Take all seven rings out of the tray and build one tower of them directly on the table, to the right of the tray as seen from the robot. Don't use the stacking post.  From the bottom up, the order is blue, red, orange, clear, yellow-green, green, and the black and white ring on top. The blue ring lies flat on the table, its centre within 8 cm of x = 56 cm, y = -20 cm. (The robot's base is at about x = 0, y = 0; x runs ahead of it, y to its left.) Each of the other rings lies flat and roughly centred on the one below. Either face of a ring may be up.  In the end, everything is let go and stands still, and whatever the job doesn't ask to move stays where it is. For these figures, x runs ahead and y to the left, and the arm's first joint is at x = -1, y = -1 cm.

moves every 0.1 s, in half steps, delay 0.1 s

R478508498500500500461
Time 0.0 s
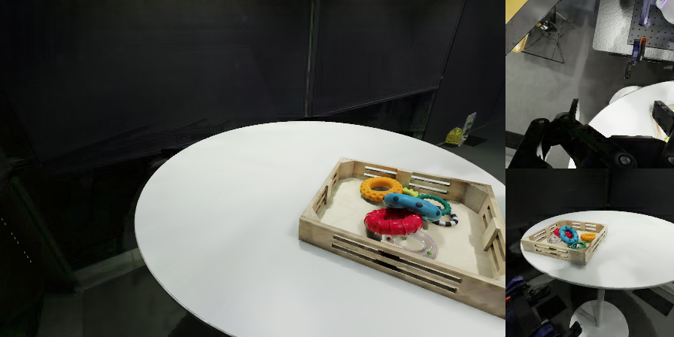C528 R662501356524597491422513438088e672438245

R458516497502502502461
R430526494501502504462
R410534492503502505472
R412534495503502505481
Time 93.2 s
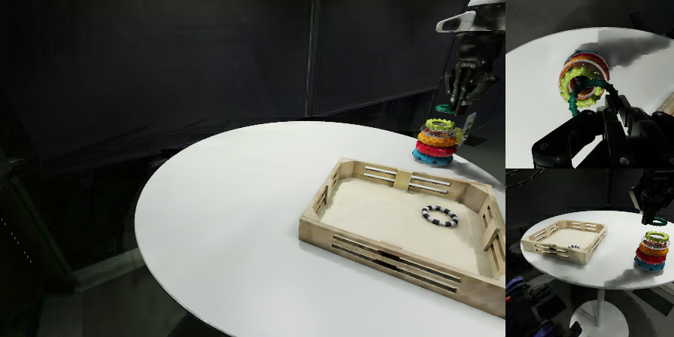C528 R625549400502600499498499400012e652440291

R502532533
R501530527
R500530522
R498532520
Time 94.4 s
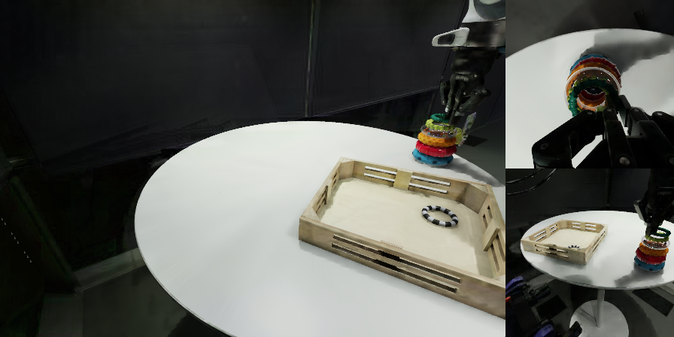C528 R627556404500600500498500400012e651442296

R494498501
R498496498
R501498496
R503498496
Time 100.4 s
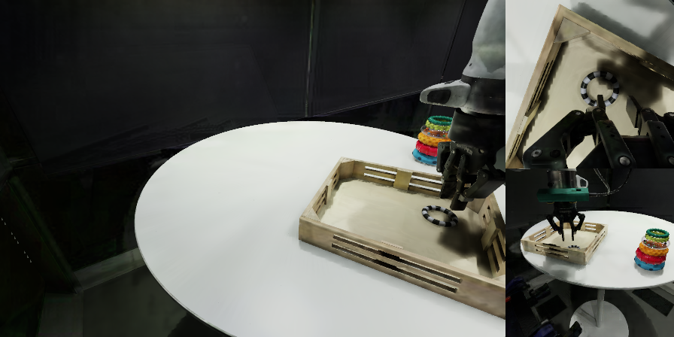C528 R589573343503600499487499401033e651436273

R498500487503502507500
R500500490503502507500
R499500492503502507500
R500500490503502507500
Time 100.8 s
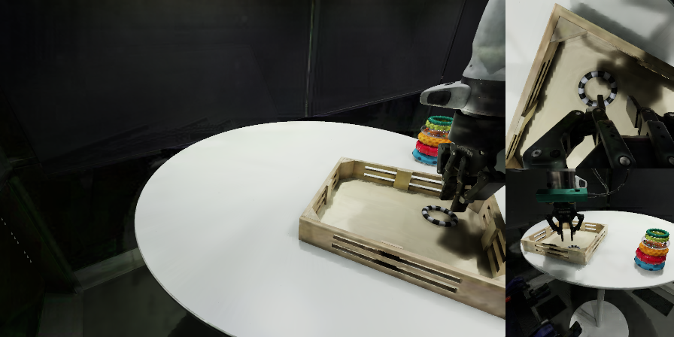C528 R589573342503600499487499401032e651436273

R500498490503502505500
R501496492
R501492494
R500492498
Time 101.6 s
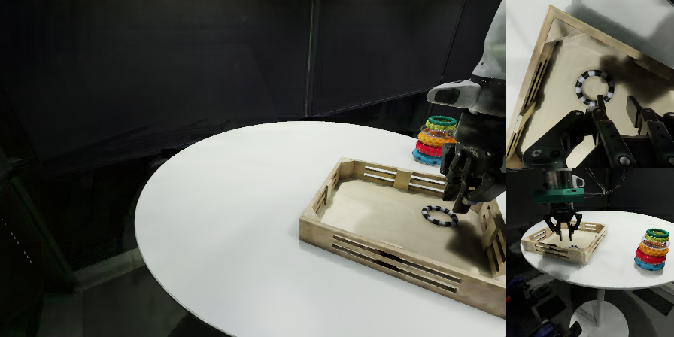C528 R589573341500600501486501401032e652435271

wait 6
R500518498
R501532496
R498542498
R500546498
R500542500
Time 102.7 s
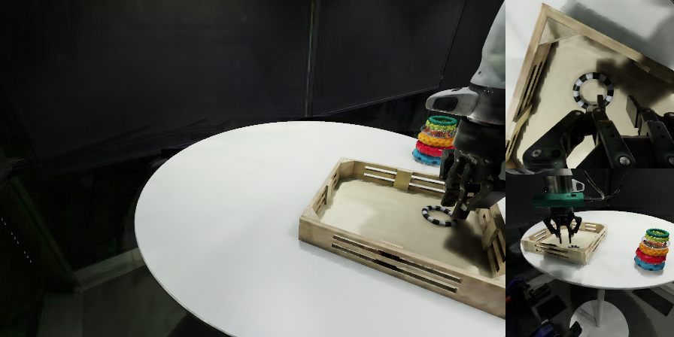C528 R589576340500600500485500401032e650436273

R500538502
R499530504
R501526504
R503518507
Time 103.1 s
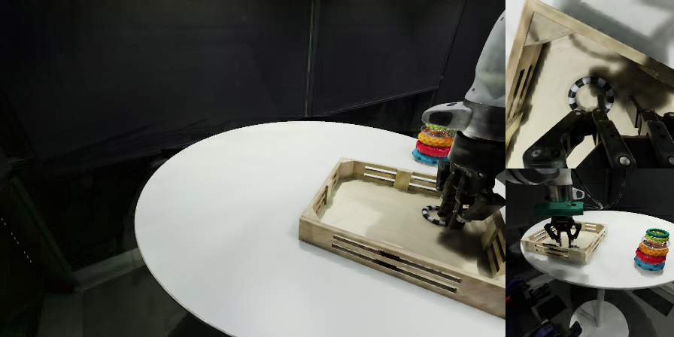C528 R588582339500600499485499401032e648436277

R503514507
R503508507
R503504507
R505502507
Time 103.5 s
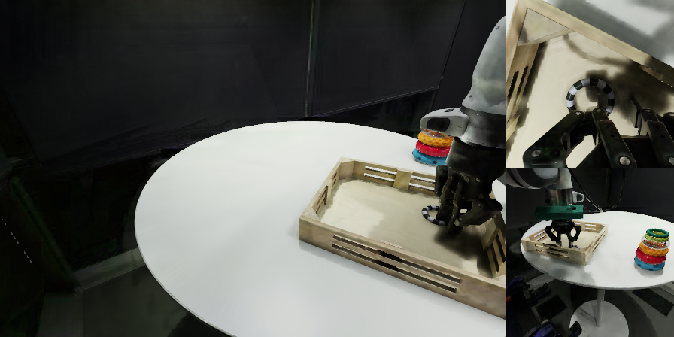C528 R588584339500600499485499401032e647437279

R505500507
R503500505
R503500505
R502502502500500500468
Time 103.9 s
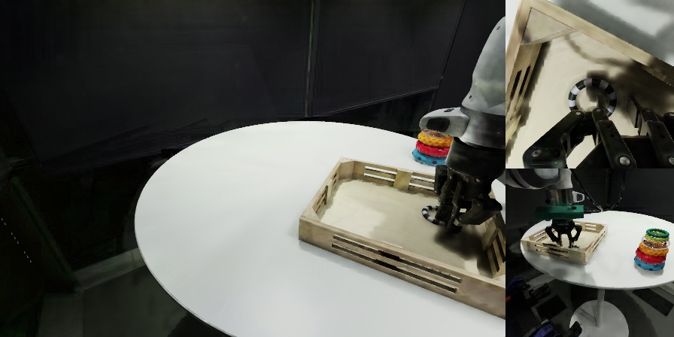C528 R588584340500600500486500401032e646437279

R502502500500500500468
R502502500500500500471
R502500500500500500480
R502500500500500500489
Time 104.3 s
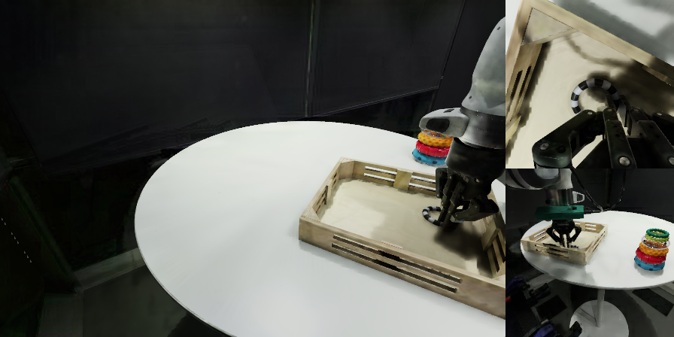C528 R589584340500600500486500401011e646437279

R502500500500500500490
R502500500500500500490
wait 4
R500478500
R500456500
R511426516
R521398532
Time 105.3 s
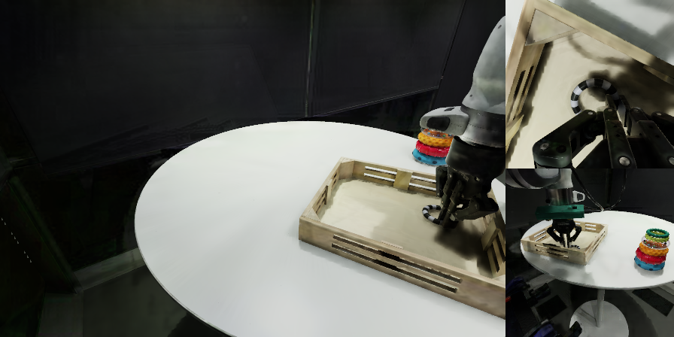C528 R589583340500600500485500401011e647437279

R540384564
R552382586
R553400589
R549418582494498501490
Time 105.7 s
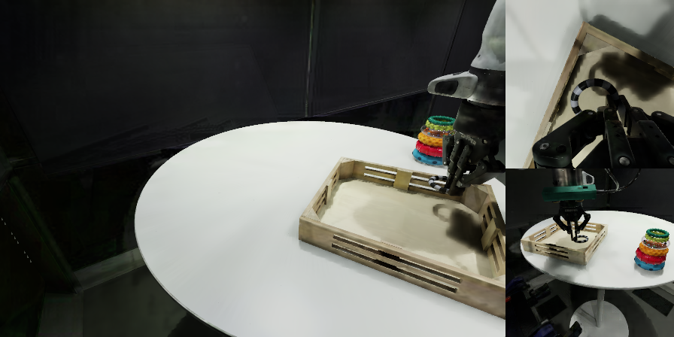C528 R595569351501600502484502401011e653435272

R540436572494496501490
R524454549494496501490
R522458551494496501490
R523460555494496501490
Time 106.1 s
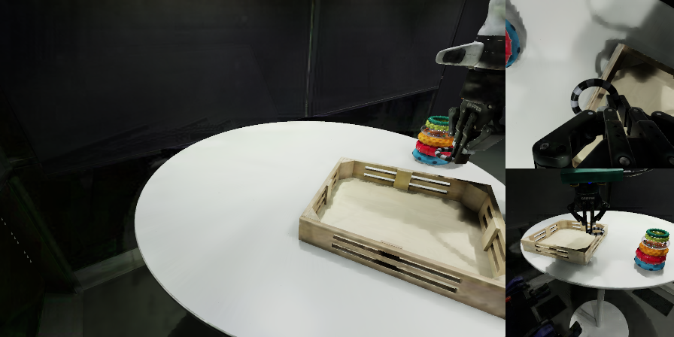C528 R602560362500600503484502401011e655435271

R529456568494496501490
R522464557494496501490
R524468561494496499490
R525468565494496499490
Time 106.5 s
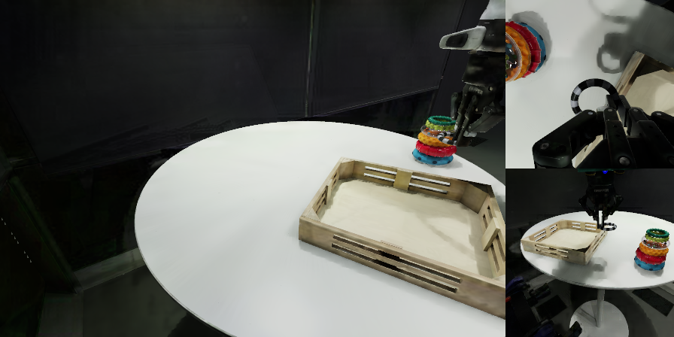C528 R607555370500600503484503401011e656435273

R530466574494494499490
R524472561494494499490
R525474565492496499490
R526476570492496499490
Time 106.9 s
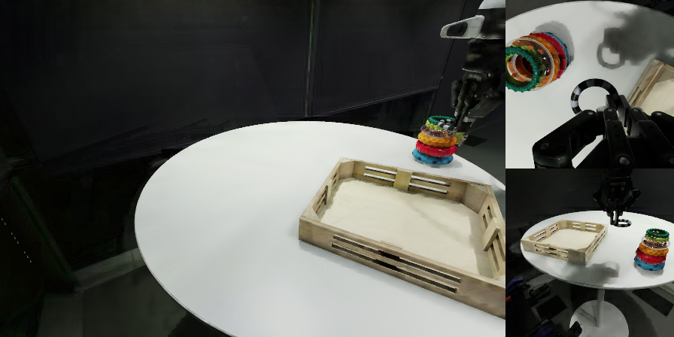C528 R613551381500600503484503401011e655436277

R529474578494496501490
R521478565494494501490
R523484567494494501490
R519490566494494501490
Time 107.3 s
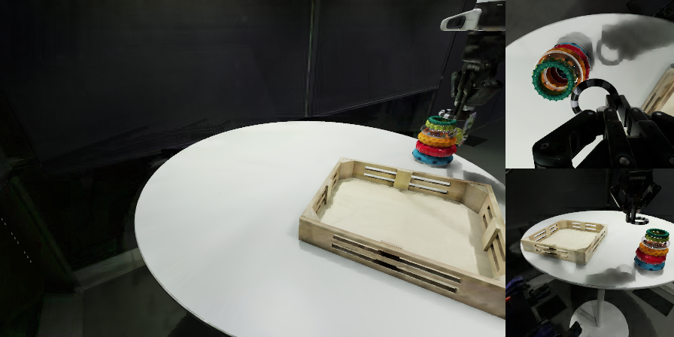C528 R620548391501600503484503401011e654437283

R517492566494496501490
R511494555491496503490
R505504543491496503490
R496512532493496505490
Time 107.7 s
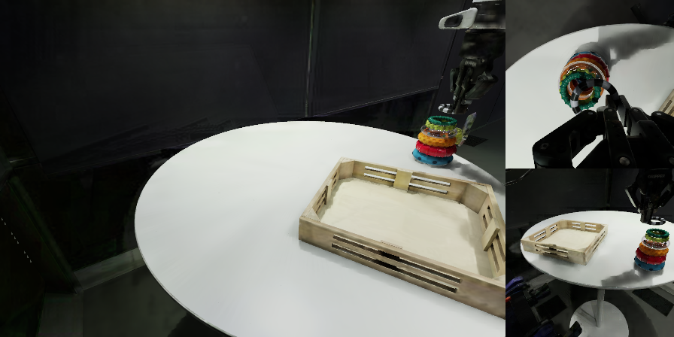C528 R624547399502600503484503401011e653439288

R492518525493496505490
R488516520493496505490
R486514520495496505490
R485506516495496505490
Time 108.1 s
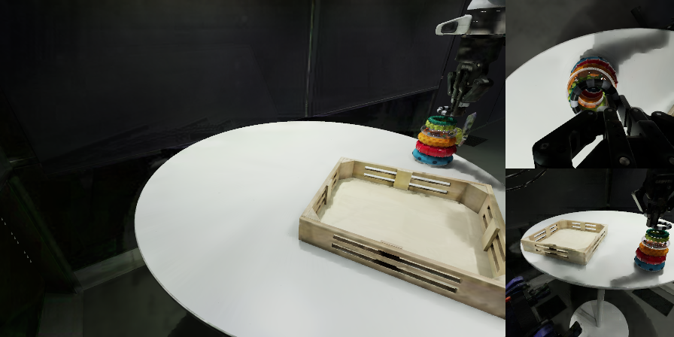C528 R627550402503600502484502401011e652440292

R482508511497496508490
R480510509497496508490
R481512507497496508490
R481512507499496506490
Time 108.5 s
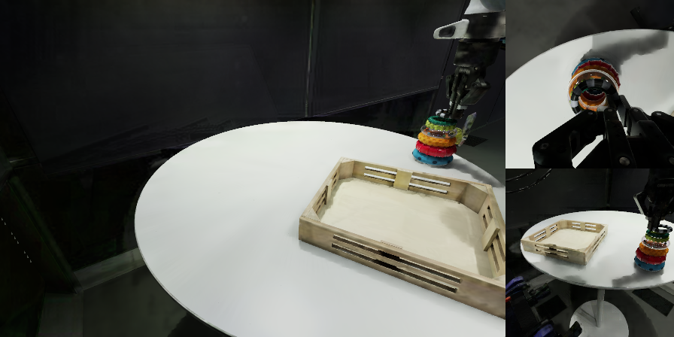C528 R627552403503600501484501401011e651441294

R481508507499496506490
R481504507499496506490
R481500505499496506490
R481498505499498506490
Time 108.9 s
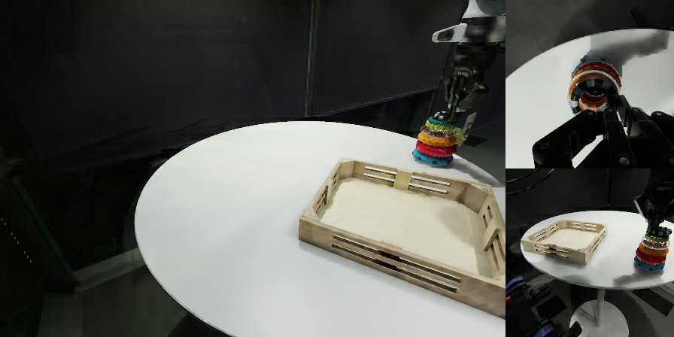C528 R627554404503600500484501401011e651441295

R481498505499498506490
R481498505499498506490
R481498505499496506490
R485498505
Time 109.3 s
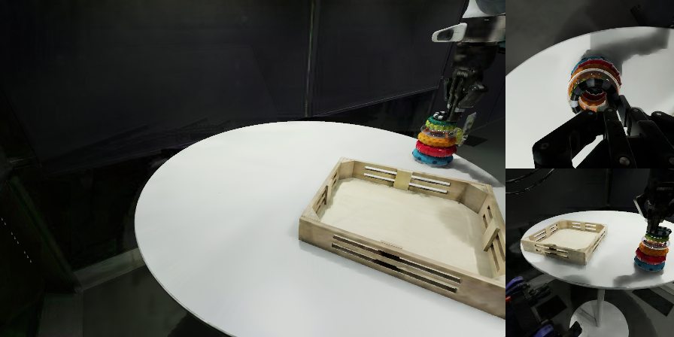C528 R627554404501600500485500401011e651442295

R489498502
R492500501
R496500499
hold
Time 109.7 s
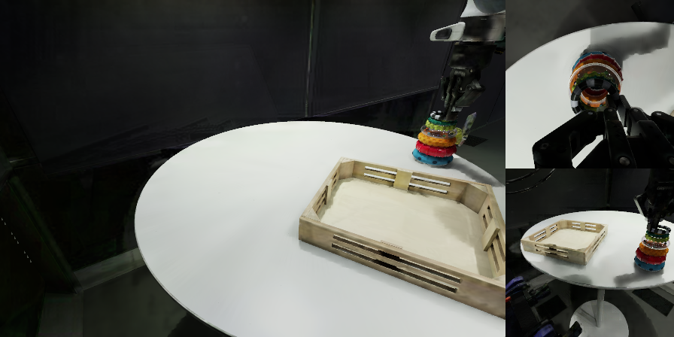C528 R625553405500600500486500401011e651442296

hold
hold
R503498496
R503498496
R503498496
R503498496
R503498496
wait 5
R500498498500500500516
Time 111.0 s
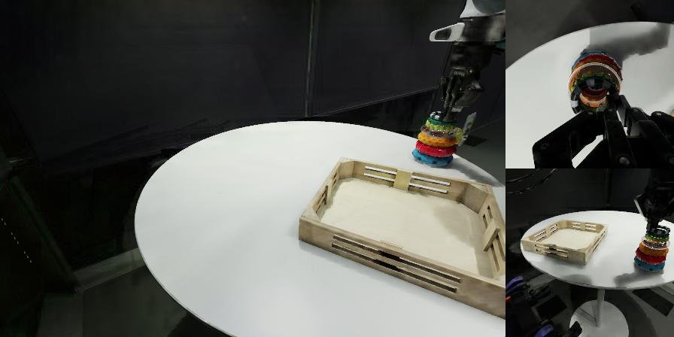C528 R625553405500600500486500401011e651442296

R500498498500500500516
R500498498500500500516
R500498498500500500508
R500500498
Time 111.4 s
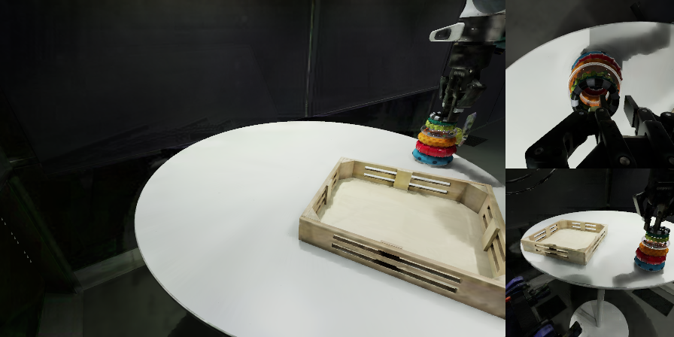C528 R625553404500600500486500401027e650442296

R500500500
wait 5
R500480498
R500462498
R501434496
R503412494
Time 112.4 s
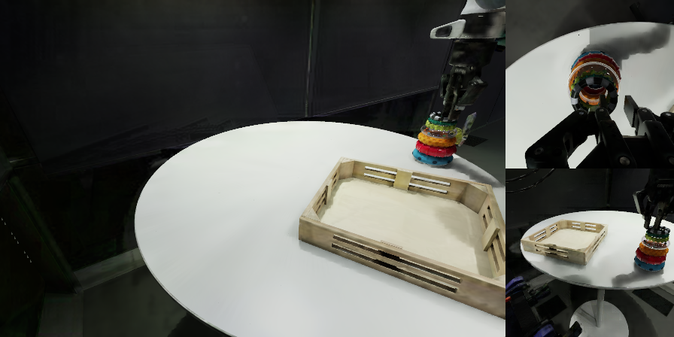C528 R625551404500600499486499401027e651441295

R508406491
R510408488
R513428484
R515448484
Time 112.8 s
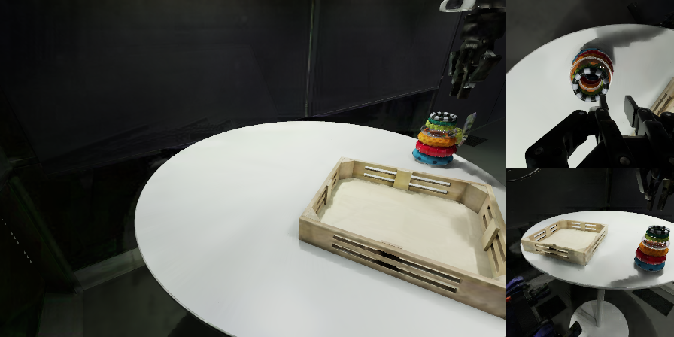C528 R625537403499600499486499401027e653439290

R512474490
R511492498
R508502501
R508506503
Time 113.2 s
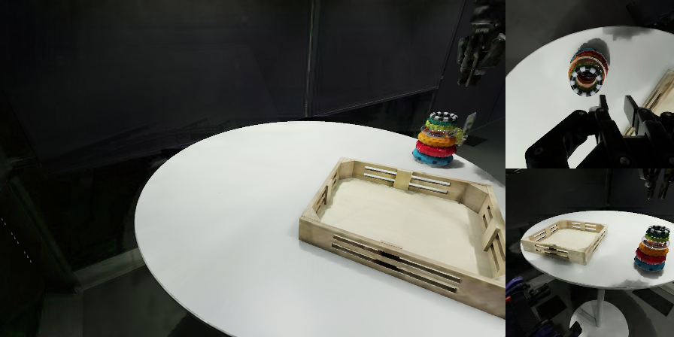C528 R626531401498600500486499401027e654438286

R508506503
R508506503
R508506503
R506506503
R502506502
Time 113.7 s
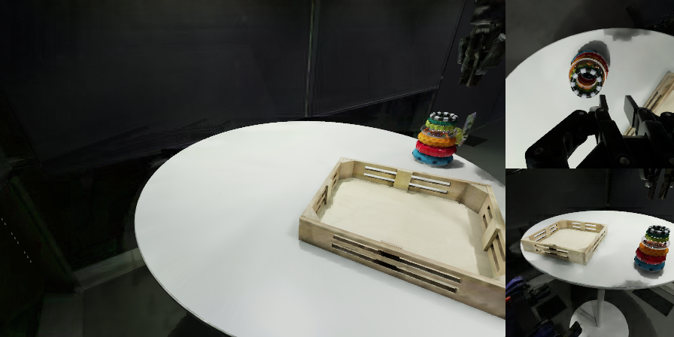C528 R627531401499600500486499401027e654438286

R500506502
R500504502
R498502502
hold
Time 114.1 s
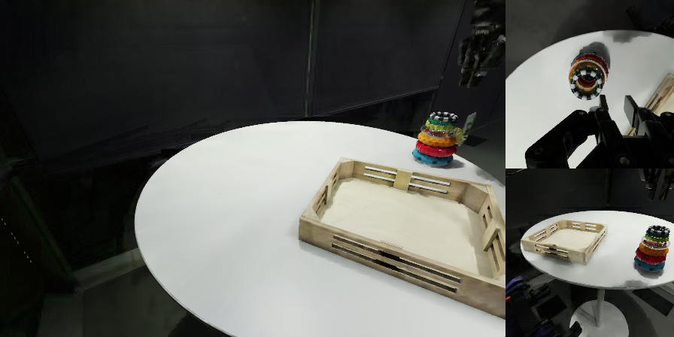C528 R627532401500600499487499401027e654438287

hold
hold
hold
hold
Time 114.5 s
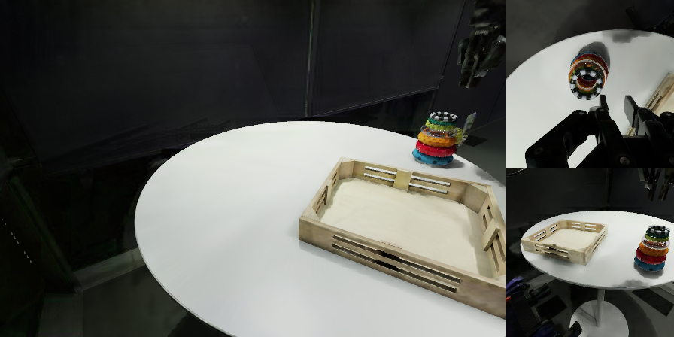C528 R627532401500600499486499401027e654438287

hold
hold
hold
hold
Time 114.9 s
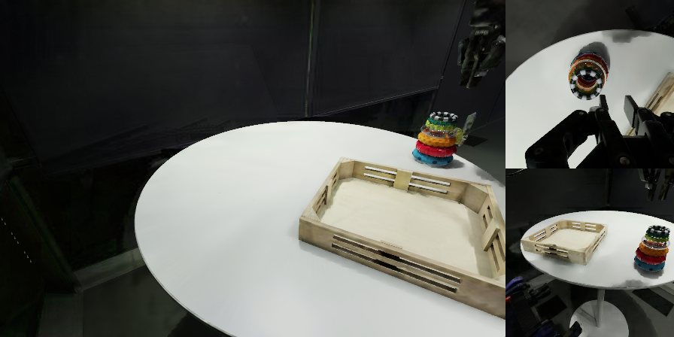C528 R627532401500600499486499401027e654438287

hold
hold
hold
hold
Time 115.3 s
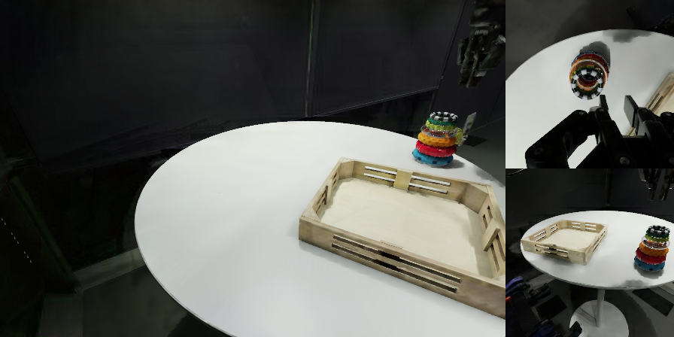C528 R627532401500600500486500401027e654438287

hold
hold
hold
hold
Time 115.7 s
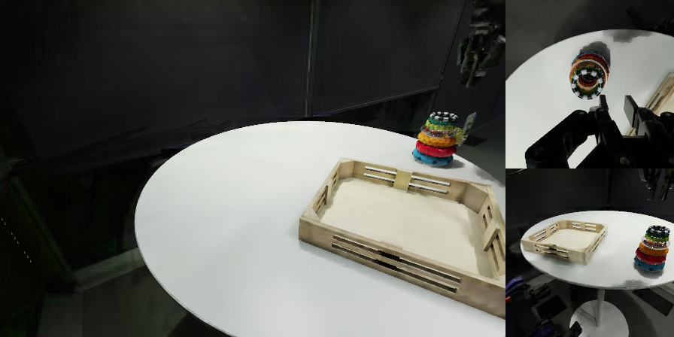C528 R627532401500600500486500401027e654438287

done
